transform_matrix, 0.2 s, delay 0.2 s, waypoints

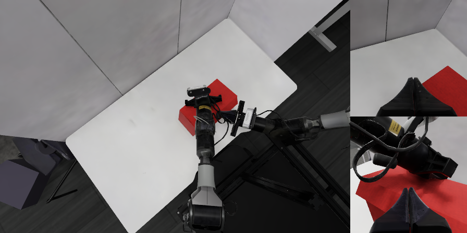R 283 -41 258, 83 54 -17, 55 -84 1, 0. L 407 -57 236, 59 -57 -56, -54 -81 25, 0. Camera 280 197 948, 15 -13 -98, -62 -78 1
right matrix: 0.138 0.547 0.826 0.283 0.099 -0.837 0.538 -0.041 0.986 0.007 -0.169 0.258; gripper: 0.000
left matrix: 0.599 -0.537 0.594 0.407 -0.152 -0.805 -0.573 -0.057 0.786 0.253 -0.564 0.236; gripper: 0.000

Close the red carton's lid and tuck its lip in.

right matrix: 0.178 0.549 0.816 0.283 0.122 -0.836 0.536 -0.040 0.976 0.004 -0.216 0.246
left matrix: 0.625 -0.528 0.575 0.405 -0.175 -0.813 -0.556 -0.055 0.761 0.247 -0.600 0.223
